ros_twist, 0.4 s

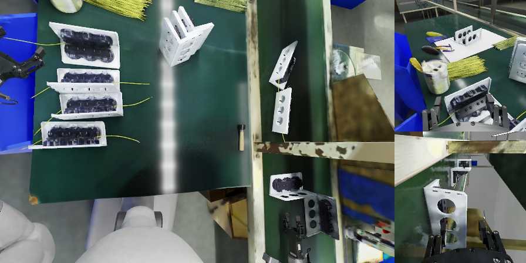R 75 -582 86, 98 11 -14, 13 6 99, 50. L 466 312 229, 93 -26 -25, -28 -96 -3, 70. Camera 297 37 701, 9 -28 -96, 13 -95 29

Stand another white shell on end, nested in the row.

right_twist: {linear: {x: 0.024, y: -0.002, z: -0.008}, angular: {x: 0.02, y: -0.05, z: 0.02}}
right_gripper: {position: 0.051}
left_twist: {linear: {x: 0.000, y: 0.000, z: 0.000}, angular: {x: 0.00, y: 0.00, z: 0.00}}
left_gripper: {position: 0.070}
